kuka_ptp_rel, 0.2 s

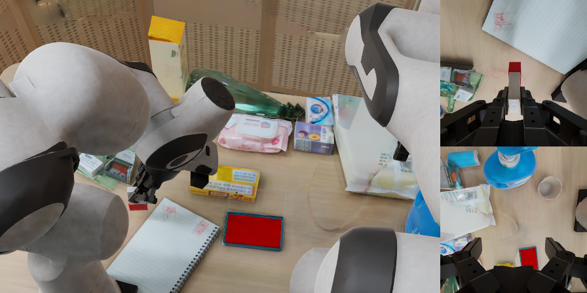R joints -1 -39 0 -154 0 113 44, 327 -254 309, -3 0 -100, -100 0 3, 85. L joints 4 -29 -42 -174 2 129 -4, 208 210 122, -14 48 -86, -96 -29 0, 14. Camera -328 -112 1041, 59 16 -79, 27 -96 0

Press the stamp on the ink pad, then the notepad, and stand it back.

L: PTP_REL {A1 4.13, A2 1.53, A3 0.96, A4 0.99, A5 4.43, A6 2.24, A7 2.78}
L: GRIP(0.0)
